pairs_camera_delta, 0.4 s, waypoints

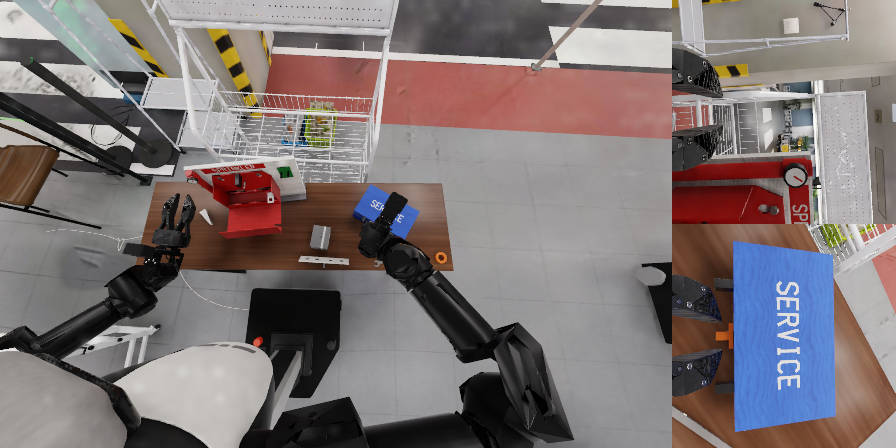R 143 21 756, 19 -7 98, 85 52 -13, 29. L -507 -88 694, 9 -97 22, 99 10 4, 29. Camera 854, 0 -26 -97

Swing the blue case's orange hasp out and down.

R: position x=+3 y=-2 z=+15 rotation rx=-0.2 ry=+0.0 rz=-0.1 grip=-23 | L: position x=+0 y=+0 z=+0 rotation rx=-0.1 ry=-0.2 rz=-0.5 grip=-1
